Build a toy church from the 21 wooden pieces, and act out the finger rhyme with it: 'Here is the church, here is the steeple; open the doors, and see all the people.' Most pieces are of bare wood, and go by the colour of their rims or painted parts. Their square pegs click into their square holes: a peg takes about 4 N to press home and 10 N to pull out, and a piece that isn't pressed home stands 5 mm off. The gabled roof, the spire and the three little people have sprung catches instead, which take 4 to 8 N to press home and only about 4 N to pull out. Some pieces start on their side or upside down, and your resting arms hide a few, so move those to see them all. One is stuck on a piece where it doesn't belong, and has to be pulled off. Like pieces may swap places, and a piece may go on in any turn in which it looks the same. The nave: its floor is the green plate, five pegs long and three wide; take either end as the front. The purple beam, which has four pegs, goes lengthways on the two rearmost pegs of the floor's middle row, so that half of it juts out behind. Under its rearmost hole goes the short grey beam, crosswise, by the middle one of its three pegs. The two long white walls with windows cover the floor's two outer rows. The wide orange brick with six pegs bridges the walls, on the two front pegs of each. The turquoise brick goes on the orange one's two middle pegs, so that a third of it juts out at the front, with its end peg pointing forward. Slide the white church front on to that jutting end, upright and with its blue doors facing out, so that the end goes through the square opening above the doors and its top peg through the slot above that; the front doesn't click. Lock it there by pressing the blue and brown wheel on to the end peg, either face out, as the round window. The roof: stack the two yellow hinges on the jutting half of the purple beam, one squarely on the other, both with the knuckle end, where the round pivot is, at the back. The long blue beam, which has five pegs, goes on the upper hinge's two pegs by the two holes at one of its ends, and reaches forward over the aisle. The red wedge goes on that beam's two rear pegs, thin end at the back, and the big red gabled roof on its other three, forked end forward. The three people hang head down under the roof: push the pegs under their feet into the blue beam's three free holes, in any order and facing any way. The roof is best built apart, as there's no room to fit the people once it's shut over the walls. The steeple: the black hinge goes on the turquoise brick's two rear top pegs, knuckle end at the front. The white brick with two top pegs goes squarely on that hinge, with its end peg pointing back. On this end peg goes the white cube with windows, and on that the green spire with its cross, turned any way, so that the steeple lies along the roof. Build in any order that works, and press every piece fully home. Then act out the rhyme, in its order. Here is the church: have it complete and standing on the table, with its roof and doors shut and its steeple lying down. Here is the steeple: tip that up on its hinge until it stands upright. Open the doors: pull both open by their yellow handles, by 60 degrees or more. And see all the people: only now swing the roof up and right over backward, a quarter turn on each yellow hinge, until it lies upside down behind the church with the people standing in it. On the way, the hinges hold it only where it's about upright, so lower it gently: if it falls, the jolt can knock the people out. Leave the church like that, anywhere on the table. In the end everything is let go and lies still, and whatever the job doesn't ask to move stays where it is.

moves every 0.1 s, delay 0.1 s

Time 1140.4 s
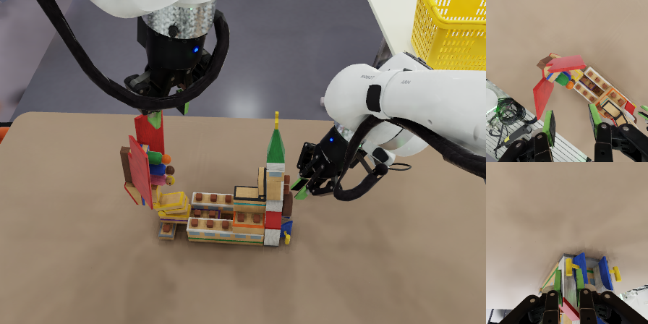C551 R532678375450585483533500406020e591562286 L472611365476597502566515573046e411558274

L501511501505485512500
L501511500506486511500
L500511500506486511500
L500512500507486511500
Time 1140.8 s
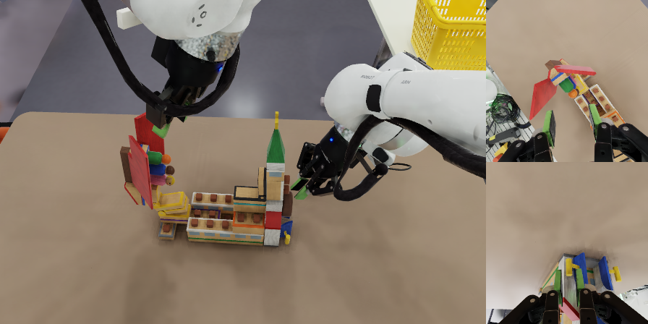C551 R532678375450585483533500406020e591562286 L471616365460592503546518587046e417561278

L500512501507486512500
L501512500508486512500
L500511500509487512500
L500511500509488511500
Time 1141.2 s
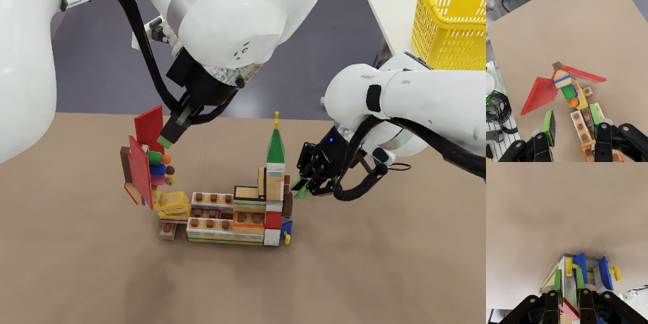C551 R532678375450585483533500406020e591562286 L471621365447585503527514595046e423564281

L499510500509488510500
L500506501505493506500
L499505501503497504500
L497504500503497503500
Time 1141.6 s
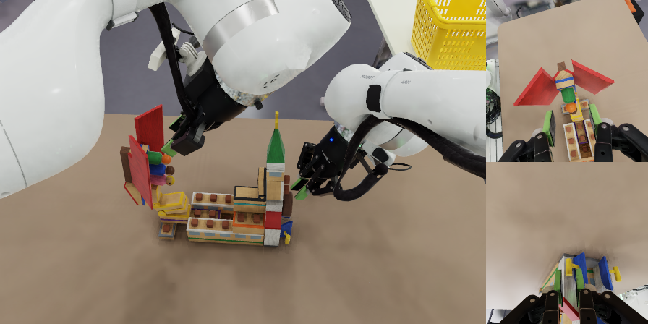C551 R532678375450585483533500406020e591562286 L471625365436576504511504599046e430568283

L496507500503497503500
L498507500502497503500
L497506501502498502500
L496506500
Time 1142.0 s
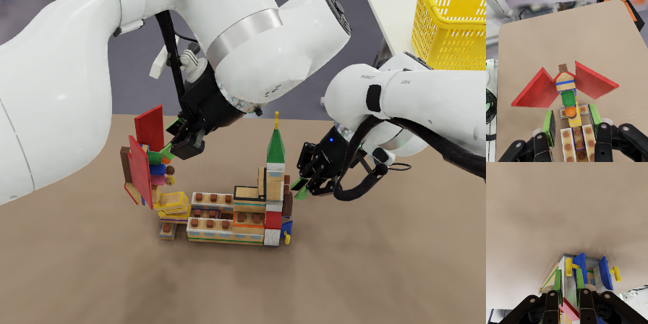C551 R532678375450585483533500406020e591562286 L469627365433574504506501600046e430568283

L497504500
hold
hold
hold
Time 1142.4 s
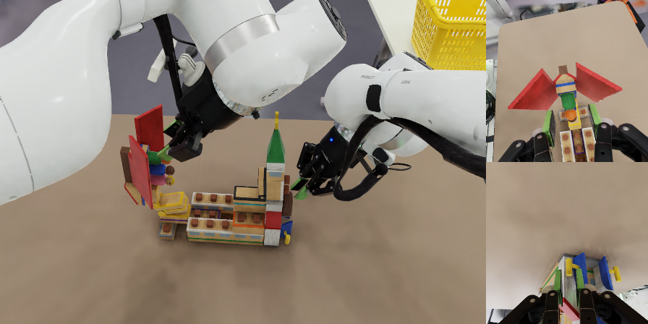C551 R532678375450585483533500406020e591562286 L468629365432573504506500600046e430568282

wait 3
L495506498500499500494
L490511496500499500494
L487515497
L488513498
L490510500
